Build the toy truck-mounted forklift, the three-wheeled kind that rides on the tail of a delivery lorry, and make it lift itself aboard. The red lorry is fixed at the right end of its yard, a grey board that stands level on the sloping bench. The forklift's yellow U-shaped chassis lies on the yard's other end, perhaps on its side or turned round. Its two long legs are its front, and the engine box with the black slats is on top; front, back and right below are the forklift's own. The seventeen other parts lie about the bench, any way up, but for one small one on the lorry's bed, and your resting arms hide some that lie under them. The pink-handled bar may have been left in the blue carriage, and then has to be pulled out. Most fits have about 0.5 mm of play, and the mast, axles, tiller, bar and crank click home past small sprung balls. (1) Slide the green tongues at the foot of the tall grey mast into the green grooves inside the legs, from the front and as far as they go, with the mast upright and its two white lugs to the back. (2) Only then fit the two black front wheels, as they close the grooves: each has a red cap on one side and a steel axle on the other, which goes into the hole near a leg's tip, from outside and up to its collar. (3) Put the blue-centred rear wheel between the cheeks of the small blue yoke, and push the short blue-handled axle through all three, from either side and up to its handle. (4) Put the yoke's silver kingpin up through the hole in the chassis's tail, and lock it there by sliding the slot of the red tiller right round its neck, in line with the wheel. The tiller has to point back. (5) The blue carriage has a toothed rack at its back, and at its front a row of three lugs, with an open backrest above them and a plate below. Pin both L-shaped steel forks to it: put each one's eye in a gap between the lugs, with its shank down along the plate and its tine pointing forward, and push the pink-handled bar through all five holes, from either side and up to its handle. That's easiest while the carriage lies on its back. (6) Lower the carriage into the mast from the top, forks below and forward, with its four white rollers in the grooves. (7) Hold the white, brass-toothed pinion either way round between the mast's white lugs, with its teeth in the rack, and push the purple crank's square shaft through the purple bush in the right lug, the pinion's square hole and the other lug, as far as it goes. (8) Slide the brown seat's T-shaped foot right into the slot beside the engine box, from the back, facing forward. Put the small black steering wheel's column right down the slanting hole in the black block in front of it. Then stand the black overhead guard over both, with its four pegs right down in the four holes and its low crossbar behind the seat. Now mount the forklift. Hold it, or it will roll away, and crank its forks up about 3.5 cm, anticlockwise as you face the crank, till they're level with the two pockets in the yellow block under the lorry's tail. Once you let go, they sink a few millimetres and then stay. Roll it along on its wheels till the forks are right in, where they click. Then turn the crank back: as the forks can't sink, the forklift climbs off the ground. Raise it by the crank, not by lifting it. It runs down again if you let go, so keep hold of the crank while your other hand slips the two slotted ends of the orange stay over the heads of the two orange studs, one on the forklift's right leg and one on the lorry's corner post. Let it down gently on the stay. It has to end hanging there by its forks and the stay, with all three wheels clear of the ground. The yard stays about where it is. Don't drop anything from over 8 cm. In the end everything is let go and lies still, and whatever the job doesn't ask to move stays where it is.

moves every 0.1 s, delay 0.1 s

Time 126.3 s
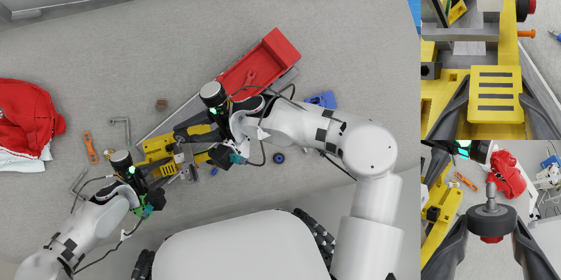C583 R489702276410540482457430557029e563669265 L483733262576541550523554419028e434690212

L500498499
hold
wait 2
R500500501502499499490e500499500
R501502501508496497490e498498501
